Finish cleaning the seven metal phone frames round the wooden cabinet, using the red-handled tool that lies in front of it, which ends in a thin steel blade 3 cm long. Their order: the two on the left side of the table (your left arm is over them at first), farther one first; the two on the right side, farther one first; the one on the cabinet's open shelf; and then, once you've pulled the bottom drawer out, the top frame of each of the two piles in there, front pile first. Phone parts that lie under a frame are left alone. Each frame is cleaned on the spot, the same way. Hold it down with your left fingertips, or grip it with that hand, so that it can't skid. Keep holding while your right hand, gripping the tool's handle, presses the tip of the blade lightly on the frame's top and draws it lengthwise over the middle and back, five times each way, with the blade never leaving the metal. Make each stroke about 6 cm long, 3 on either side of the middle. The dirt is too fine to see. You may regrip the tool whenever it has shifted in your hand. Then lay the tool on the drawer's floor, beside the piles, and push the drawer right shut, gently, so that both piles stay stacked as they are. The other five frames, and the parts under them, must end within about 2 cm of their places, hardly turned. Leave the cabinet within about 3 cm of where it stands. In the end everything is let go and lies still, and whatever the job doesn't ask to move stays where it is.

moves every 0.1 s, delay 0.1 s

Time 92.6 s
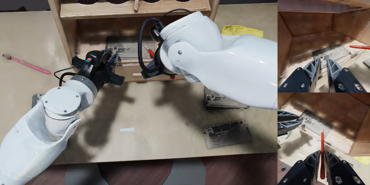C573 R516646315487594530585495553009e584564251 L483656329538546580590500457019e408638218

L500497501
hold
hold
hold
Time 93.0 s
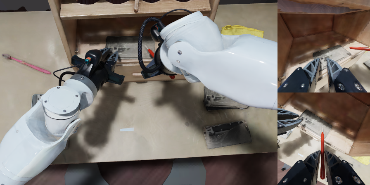C573 R516646315487594530585495553009e584564250 L483655330538545581590500457019e408638218

hold
R502501496501501501491 L499499497499499498517
R504502492502501501491 L497498494499499496517
R511504481504501502491 L495498487497498492511
R514505474506501503491 L492497482495497488500
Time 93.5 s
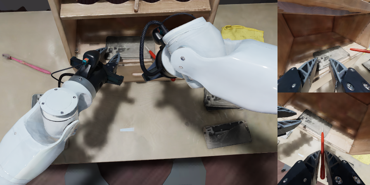C573 R517647313486593533586495551010e587564249 L482654328539544581591495459035e407639216

R516507469505502503491 L492497480494496485500
R515507468505502503491 L492497480494496484500
R516506469506501503491 L497501482494496484500
R516507468506501503491 L500504484494496484500
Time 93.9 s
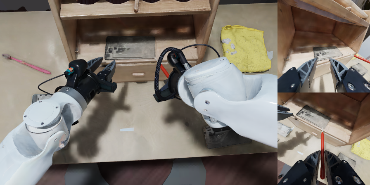C573 R524649302483589541587495548010e599566241 L480652320544541580589472465036e405641207

R514512472506502504491 L506509487494496484500
R511516475506502504491 L509511490494496484500
R508525480505502504491 L511512490493496484500
R505531484505502504491 L509513491493496484500
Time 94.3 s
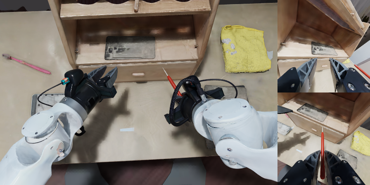C573 R529653294479583551589495545010e609572232 L483655316549536579582449473036e407645200

R504536485505502503491 L509513492494496484500
R504536485505502503491 L509513492494496485500e517514483
R504537485505502504491e507528495 L510514492493496485500e518514483
R505537486505502504491e506529495 L509513493493496484500
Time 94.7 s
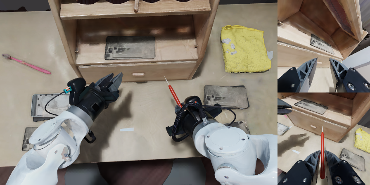C573 R531665290476576560590495542010e612580230 L487658313552530580569430482036e413650194

R505538485504503504491 L508515495494496485500
R505537486504503503491 L507515496494496486500
R506537487505503503491 L506517497494497486500
R505537487505502503491 L505517498494497486500
